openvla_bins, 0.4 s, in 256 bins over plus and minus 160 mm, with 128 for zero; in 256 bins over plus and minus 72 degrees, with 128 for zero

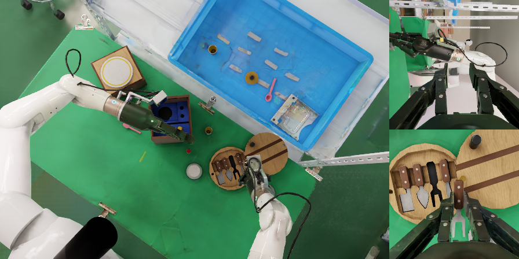R 210 159 1450, -3 -23 97, 99 -14 -1, 16. L -12 33 1221, 92 39 -5, 1 -15 -99, 34. Camera 1539, 0 -16 -99

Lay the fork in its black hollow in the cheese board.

100 111 140 129 128 117 2 128 128 128 128 128 128 94
